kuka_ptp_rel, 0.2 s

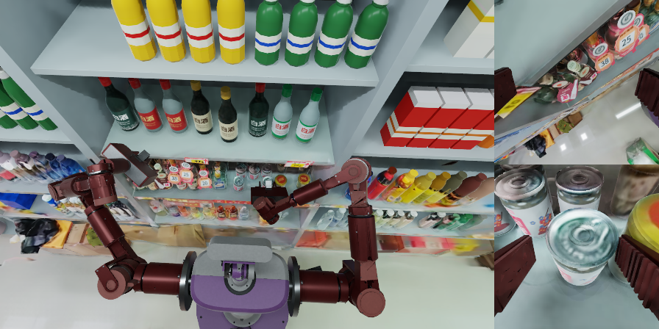R joints 31 97 -28 -112 57 75 127, 474 -97 73, 80 4 -59, 5 -100 0, 62. L joints -25 51 -43 -114 -99 127 -36, 378 373 381, 57 0 -82, -52 -77 -37, 92. Camera -116 -22 1194, 53 2 -85, 5 -100 1

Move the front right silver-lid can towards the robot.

R: PTP_REL {A1 -0.51, A2 -0.44, A3 -0.01, A4 0.09, A5 -0.48, A6 0.11, A7 -0.29}
R: GRIP(61.2)
